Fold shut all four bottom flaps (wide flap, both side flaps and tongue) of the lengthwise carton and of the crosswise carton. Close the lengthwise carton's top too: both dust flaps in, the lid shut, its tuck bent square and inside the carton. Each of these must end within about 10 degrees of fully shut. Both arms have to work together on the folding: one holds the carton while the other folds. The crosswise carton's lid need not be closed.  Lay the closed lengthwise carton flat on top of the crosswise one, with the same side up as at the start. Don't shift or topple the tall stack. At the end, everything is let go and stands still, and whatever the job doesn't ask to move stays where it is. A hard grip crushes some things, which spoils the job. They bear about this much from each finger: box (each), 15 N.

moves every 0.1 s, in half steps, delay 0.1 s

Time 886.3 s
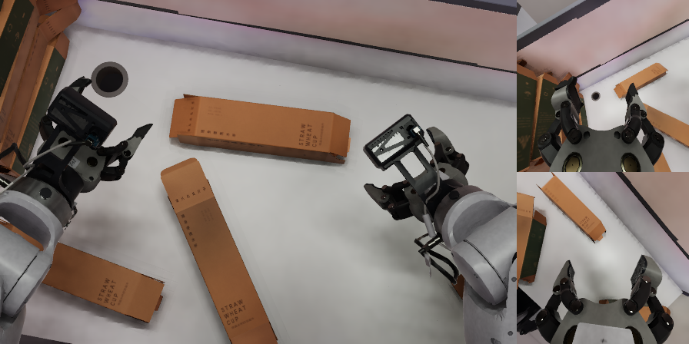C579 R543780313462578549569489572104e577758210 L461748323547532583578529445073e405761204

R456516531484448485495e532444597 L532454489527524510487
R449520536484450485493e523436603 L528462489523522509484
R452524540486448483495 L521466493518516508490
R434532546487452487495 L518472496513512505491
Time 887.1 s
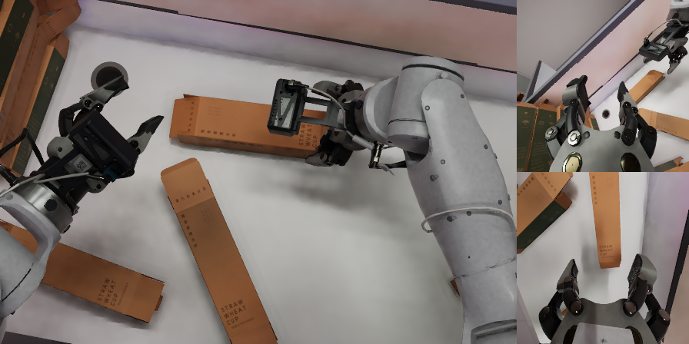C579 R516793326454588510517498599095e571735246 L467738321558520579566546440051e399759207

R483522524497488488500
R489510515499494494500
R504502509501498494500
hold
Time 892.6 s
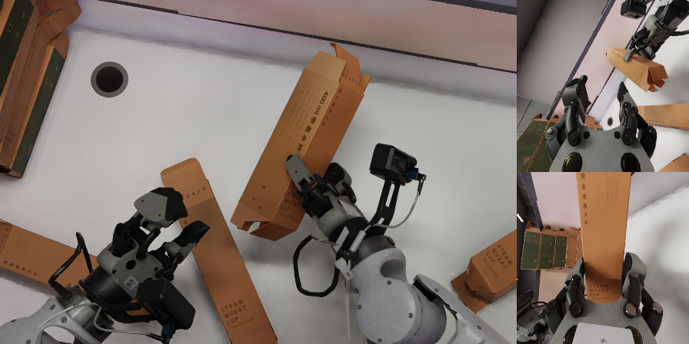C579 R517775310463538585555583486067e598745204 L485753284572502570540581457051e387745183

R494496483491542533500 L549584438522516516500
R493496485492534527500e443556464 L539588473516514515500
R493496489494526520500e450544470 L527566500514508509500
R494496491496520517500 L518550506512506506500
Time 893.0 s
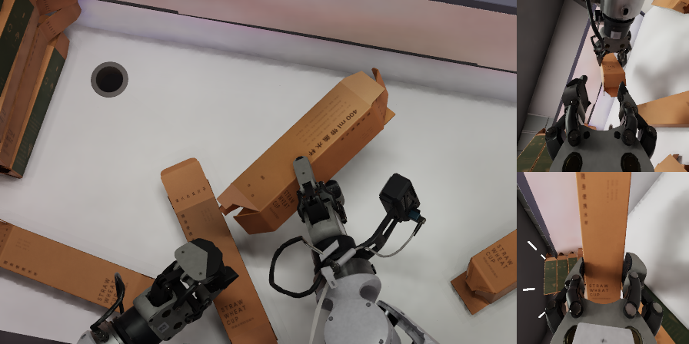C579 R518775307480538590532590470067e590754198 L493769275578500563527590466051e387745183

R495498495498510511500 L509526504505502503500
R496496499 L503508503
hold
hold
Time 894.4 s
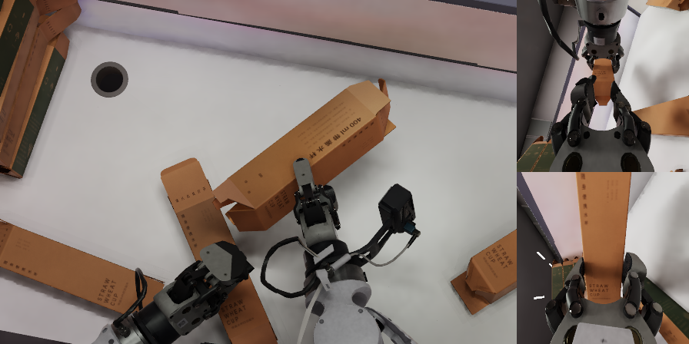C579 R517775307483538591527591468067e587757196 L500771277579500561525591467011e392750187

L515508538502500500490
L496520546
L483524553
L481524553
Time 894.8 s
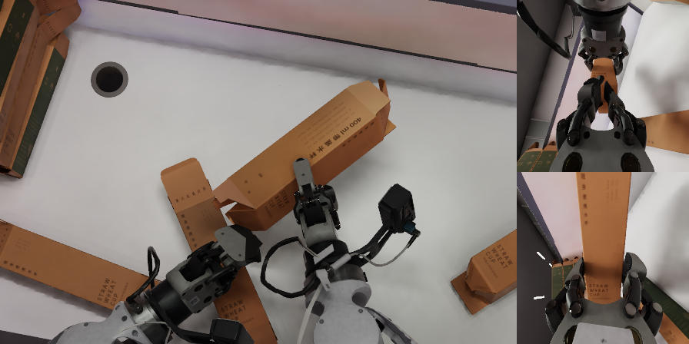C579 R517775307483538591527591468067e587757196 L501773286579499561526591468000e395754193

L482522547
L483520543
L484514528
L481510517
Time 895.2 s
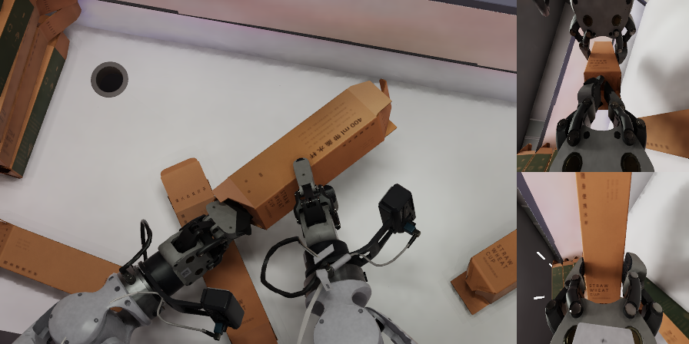C579 R517775307483538591527591468067e587757196 L497777294579499561526591468000e395756197

L476506495500500500515
L469502480500500500515
L473500471500500502537
L477500470500500502527
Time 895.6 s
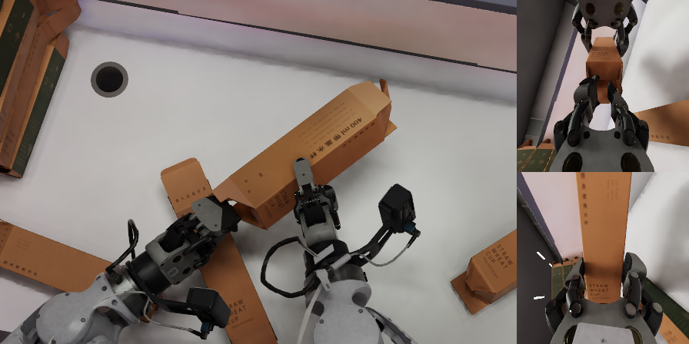C579 R517775307483538591527591468067e587757196 L492777291579499561526591468031e392754196

L485500481500500500540
L490504490498500500528
L500502498500500500537
L505502503500500502524
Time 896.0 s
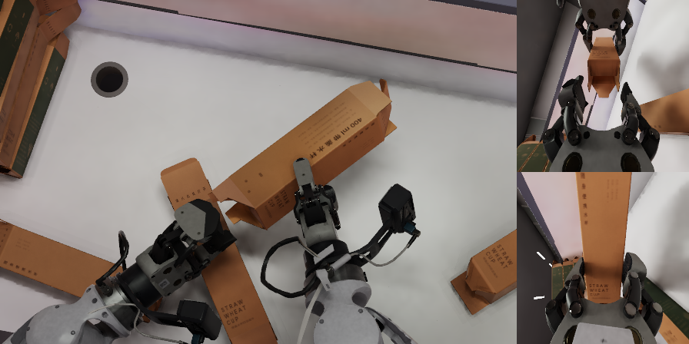C579 R517775307483538591527591468067e587757196 L491777289579499562526591468073e391753194

L518502514500500502512
L528500522
L520500516500500500475
L510500508500502500475
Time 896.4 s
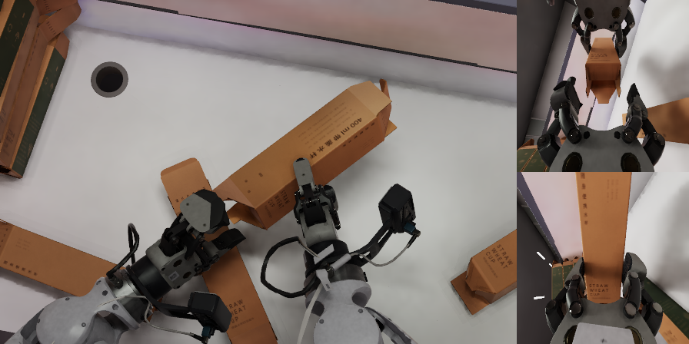C579 R517775307483538591527591468067e587757196 L495777292579500562525591468070e393755197

L507502505500502500463
L507500505500500500475
L510502506500500500473
L512502508500500500484
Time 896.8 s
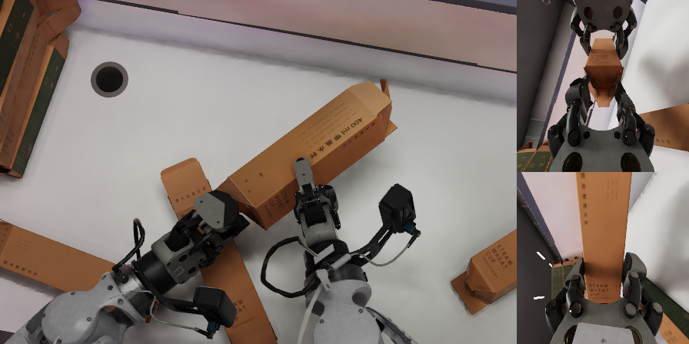C579 R517775307483538591527591468067e587757196 L497777294579500561526591468031e395756198

L512502508500500500491
L510502506
L505502503
hold
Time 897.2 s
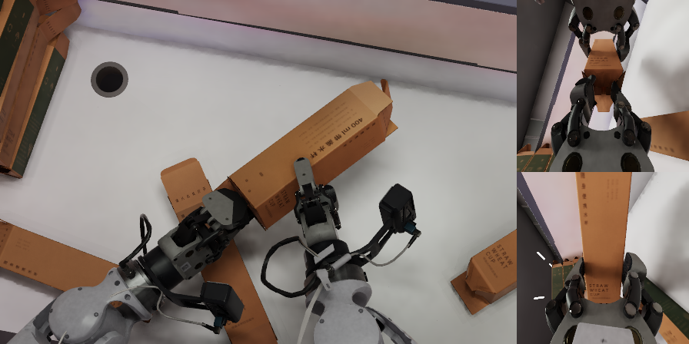C579 R517775307483537591527591468067e587757196 L498777295579499561526591468026e395756199

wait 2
L478502486500504500490
L455502473502506500490
L434514482502502502479
L431522495500500502484
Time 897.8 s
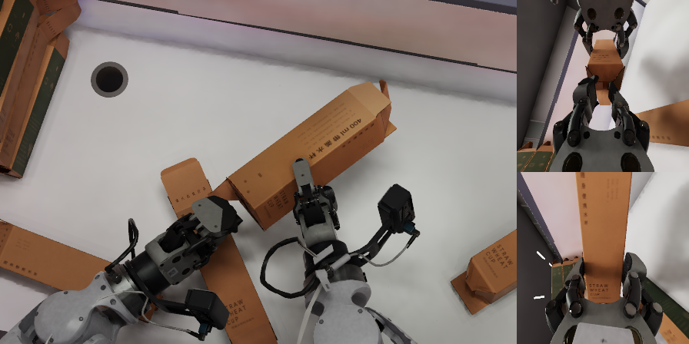C579 R517775307482538591527591468067e587757196 L491777291580498560526591468007e391754198

L436532527498500502494
L442538550
L457532563
L471528562
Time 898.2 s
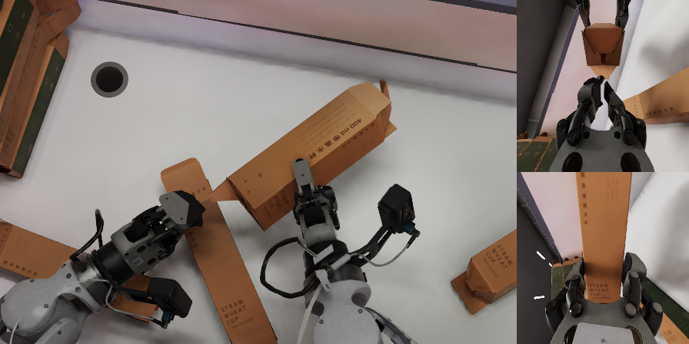C579 R517775307482538591527591468067e587757196 L480784300580499559525591467000e389753202

L501514551
L526504541
L538494514
L534488494
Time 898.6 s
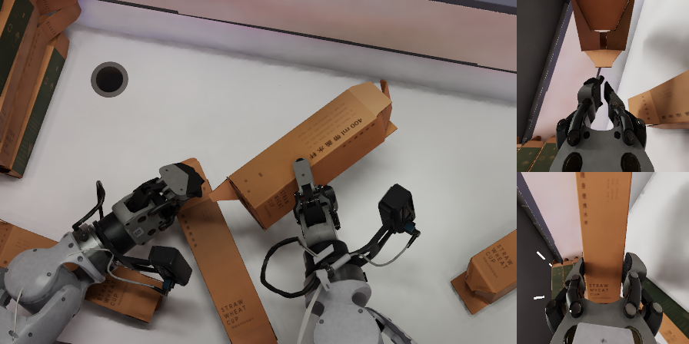C579 R517775307482538591527591468067e587757196 L483785307580499560525591468000e391755206

L535482472
L536478459
L537478457
L535480463
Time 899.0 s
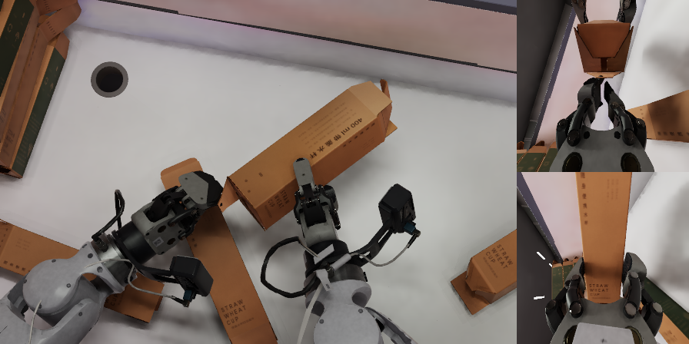C579 R517775307483538591527591468067e587757196 L490781301580499560525591468000e393756205

L531484474
L527490484
L515496493
L503498497
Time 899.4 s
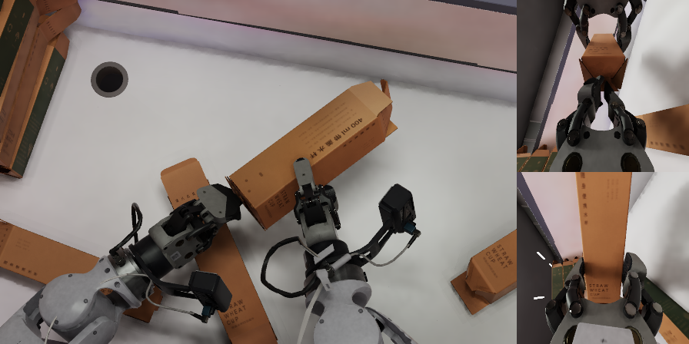C579 R517775307483537591527591468067e587757196 L495779297580499560525591468000e393756202

hold
hold
L463496473
L427494449498500498500
L413472462485492495500
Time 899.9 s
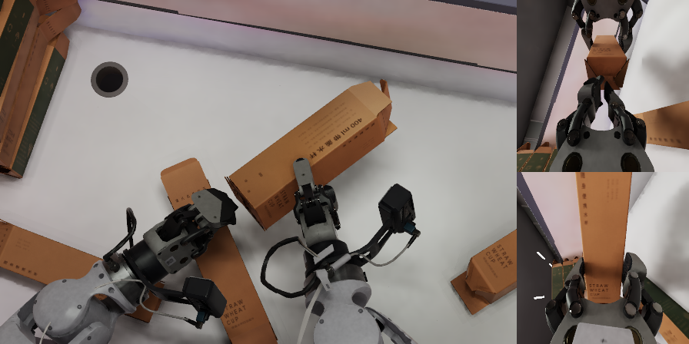C579 R517775307482538591527591468067e587756197 L486777292579499561527590466000e388751198

L422440489475486489500
R497502503503478485500 L437414512472484484514
R494504508507456470500 L445412527470482484507
R507504515512450460500 L458412549470482484513
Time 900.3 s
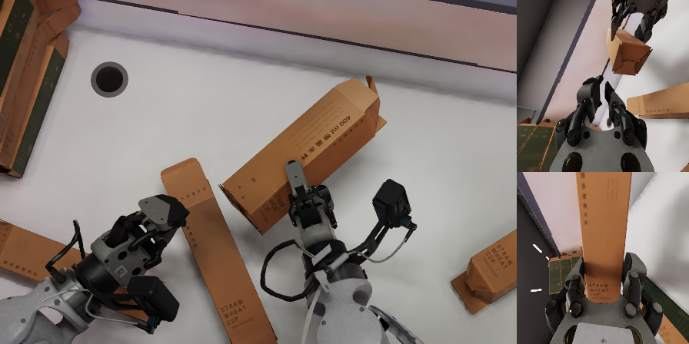C579 R514775307467538587544587478067e593751200 L474761296572506569542576450009e381745193

R510504516512450460500 L465416563469482482508
R510504518512450460500 L475416580471480482524
R508504519512450460500 L481420586471480482518
R508504519512450460500 L485428577476482483522
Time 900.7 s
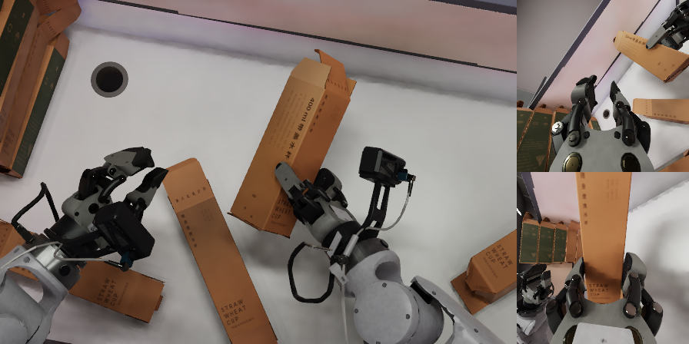C579 R512776308447543573569572507067e601740208 L469747311563516576557556440034e384749199

R507502521512450460500 L486436567480484486513
R507502523512450462500e502472543 L491452549488490491513
R506500525512450462500e494478546 L494460538492494492507
R504504528512452464500 L495482522495496495500
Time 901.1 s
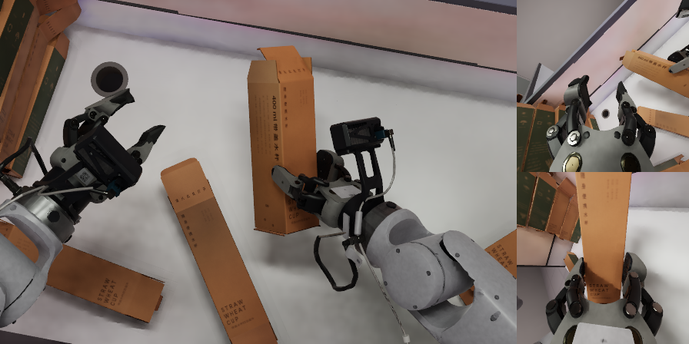C579 R512778310436554555576553537067e602734216 L468740319559520578565546439049e389754207

R501502533512450464500 L498492509
R502508534510450463500
R501506541512450464500
R502508545510450465500
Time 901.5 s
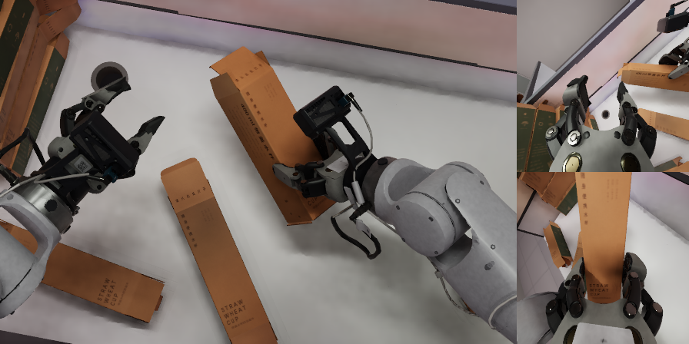C579 R511780315434567534566530569067e597729230 L468738320559520578565545439050e390755209

R502510547510450465500
R501510549512450464500
R498514548512450462500e422478573
R496518546510448463500e410478572
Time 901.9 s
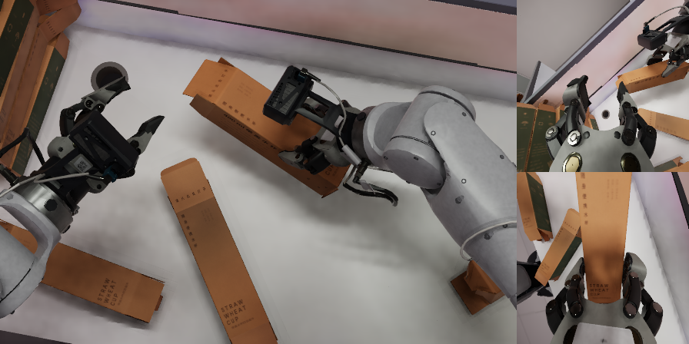C579 R512785322445582516540509591067e584723244 L468738320559520578565545440050e390755209

R488522546509450467500
R482546539508462473500
R472568531506474480500
R468578513502488489500
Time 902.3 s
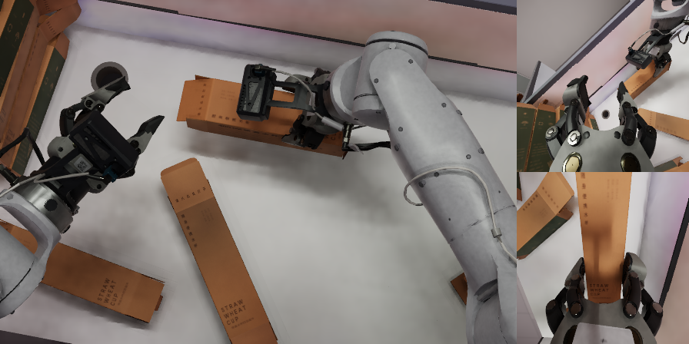C579 R509796330460591507512498599067e565722255 L468738321559520578565545440050e390755209

R468576503
R481568498
R491560498
R496544499
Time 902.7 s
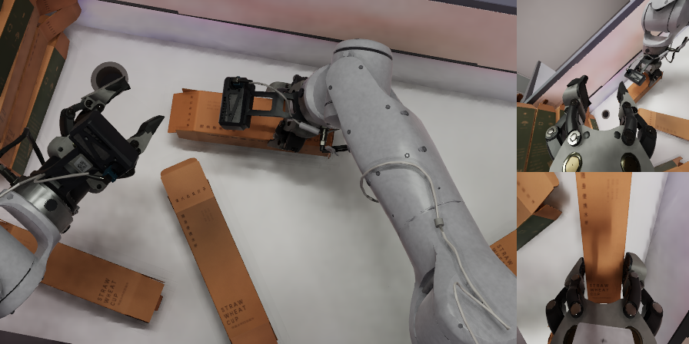C579 R505807330460591507511498599067e554725256 L468738321559520578565545440050e390755209

R498534498
R502518500500500500521e475492506
R504506501500500498521e487490505
R512500506501498496514
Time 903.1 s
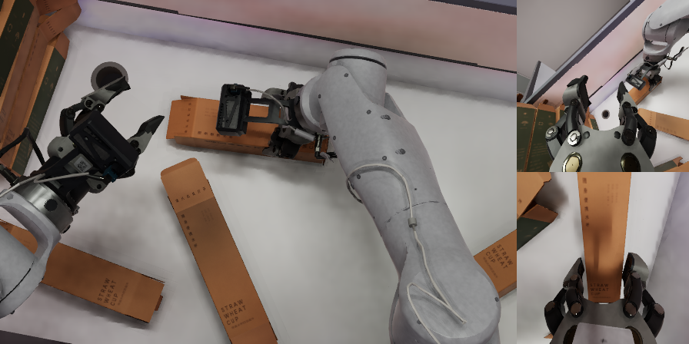C579 R505812330460591506511498599085e549725257 L468738321559520578565545440050e390755209

R503498503
hold
hold
hold
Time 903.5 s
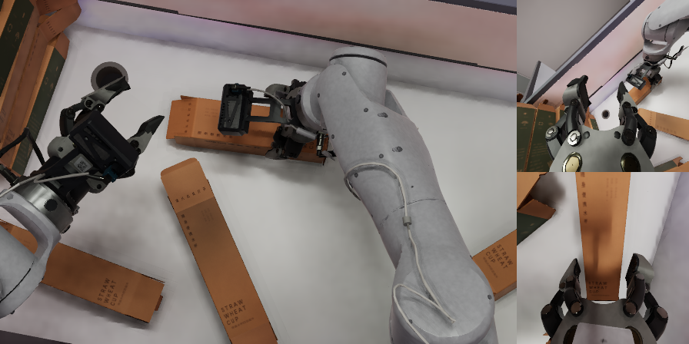C579 R505812330460591506511498599087e548724257 L468738321559520578565545440050e390755209

hold
hold
hold
hold
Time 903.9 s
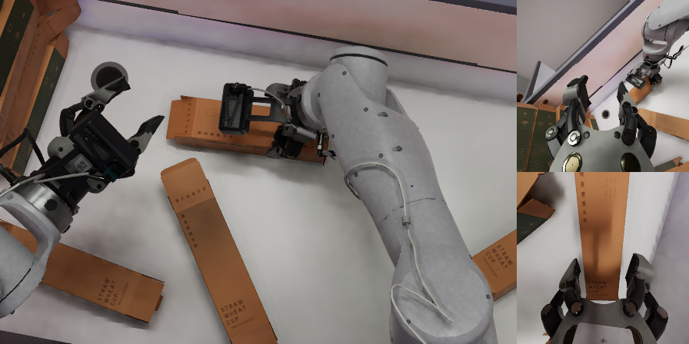C579 R505811330460591506511498599087e552722257 L468738321559520578565545440050e390755209

R514450499
R526398496
R517390465505522505500
R496414429508542508500
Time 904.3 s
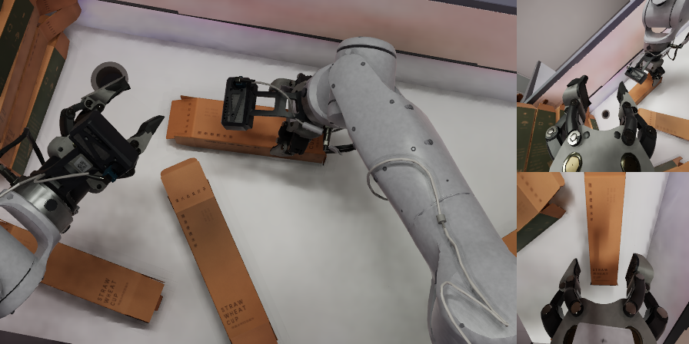C579 R506796328460591512521496598087e568720254 L468738321559520578565545440050e390755209

R473450381505552513500e650508429
R464468367505558515500e618528422
R455488356505558515506e580546427
R452496361505556513506
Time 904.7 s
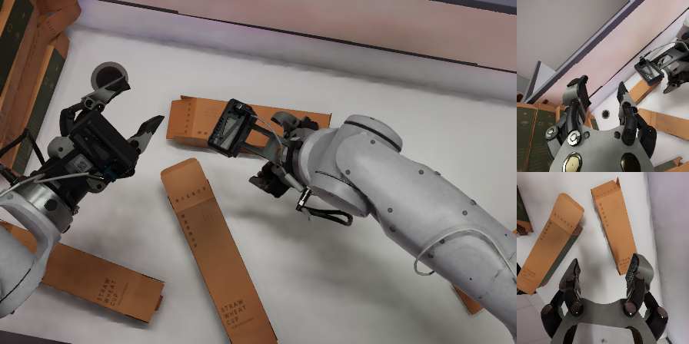C579 R501790310461587532555494583089e585722245 L468738321559520578565545440050e390755209

R449504364503556512506
R448510368500554510500
R451524382495542507500
R452530398493534504500e453572484
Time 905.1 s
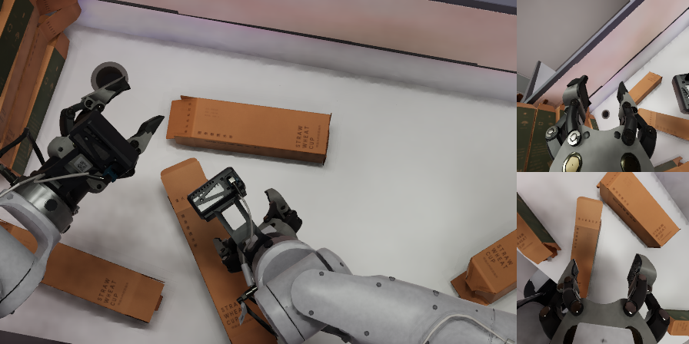C579 R492792287473583548584496553094e586734237 L468738321559520578565545440050e390755209

R465528426494526501500e450602450
R465522438493518504500
R481516463493510504500
R487508478495502503500
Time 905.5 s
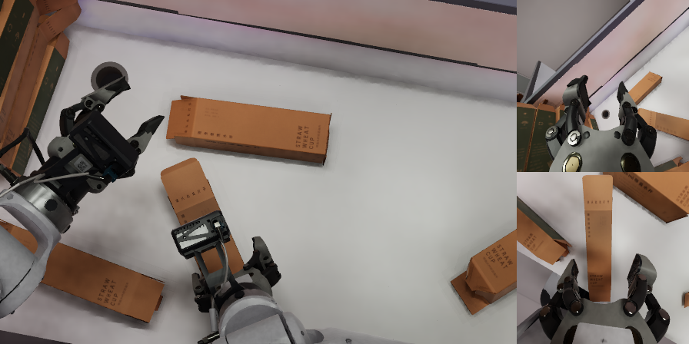C579 R488796277480585549591498541094e579747230 L468738321559520578565545440050e390755209

R499500496
hold
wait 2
R487528523500500500495
R474556549500498500495
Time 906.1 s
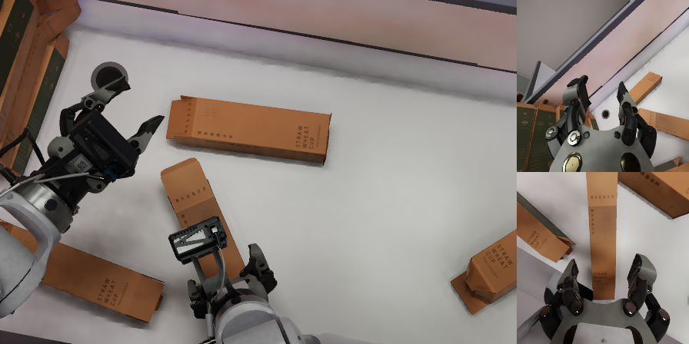C579 R486797278480584550591498541093e576751228 L468738321559520578565545440050e390755209

R482568537498500500495e459544464
R491566514e468546450
R495558497
R499544496
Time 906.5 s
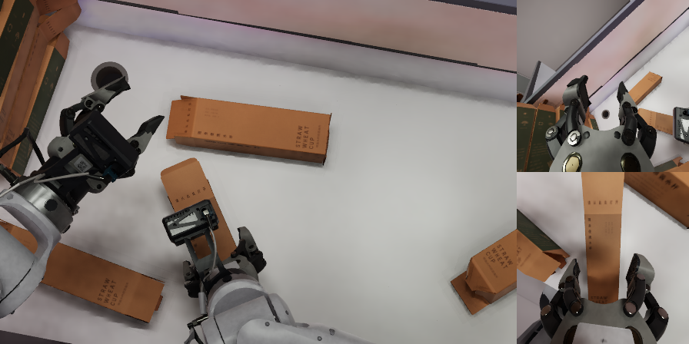C579 R484811284479585549591498541088e571757222 L468738321559520578565545440050e390755209

R500520498500500500495
R500508498500500500495e493510485
R498502500500500500491e493508489
R500502498498500500491
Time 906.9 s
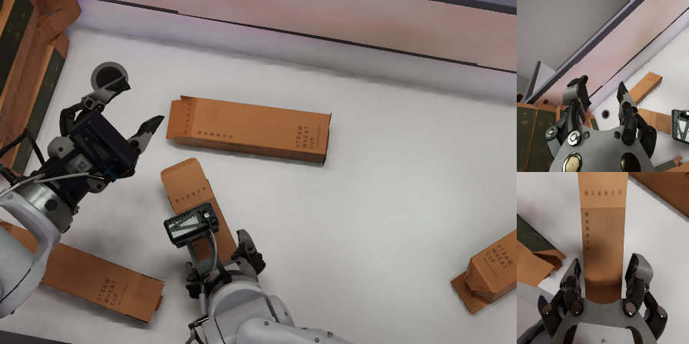C579 R484812283479585549591498542080e570759220 L468738321559520578565545440050e390755209

R500500500500500500491
R500500500500500500491
R500500500500500500491
R500500500500500500491
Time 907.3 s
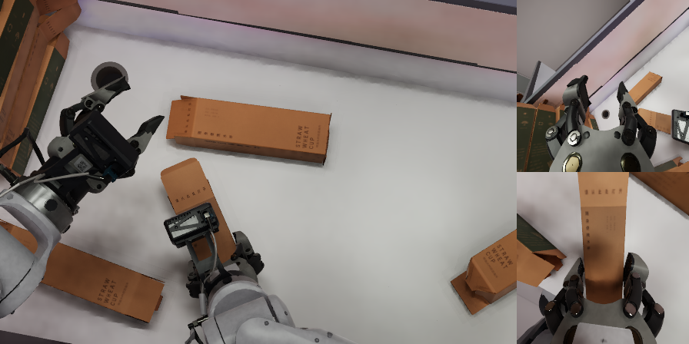C579 R484812283479585549591498541069e570759220 L468738321559520578565545440050e390755209

R500500500500500500491
R500500500500500500491
R500500500500500500491
R500500500500500500495
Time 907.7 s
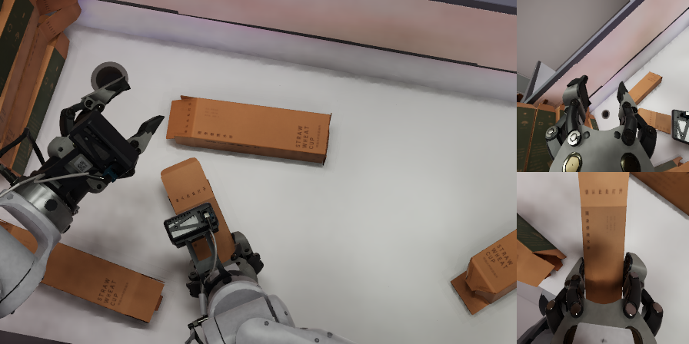C579 R484812283479585549591498542067e570759220 L468738321559520578565545440050e390755209

R500500500500500500495
R500500500500500500495
R500500500500500500506
hold
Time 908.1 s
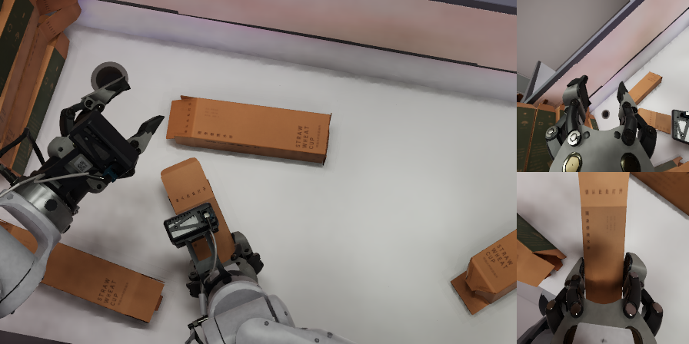C579 R484812283479585549591498542067e570758221 L468738321559520578565545440050e390755209

hold
R500450500
R500398500
R504368516506506509500
R515372521508514517500e510496500
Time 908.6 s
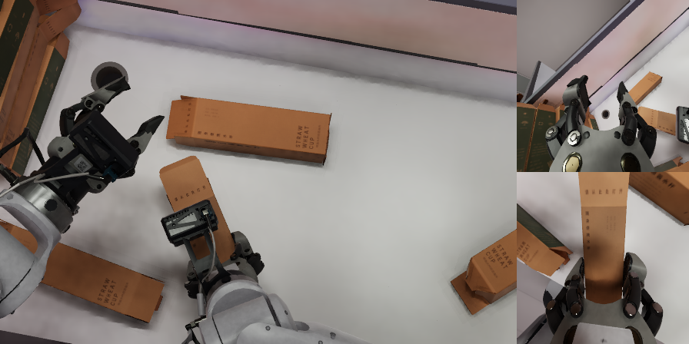C579 R484797283479585549592500540067e572757221 L468738321559520578565545440050e390755209

R534408531511528530500e512524446
R542444533510540543500
R554472531506544544500
R555476533508544543500e474546379
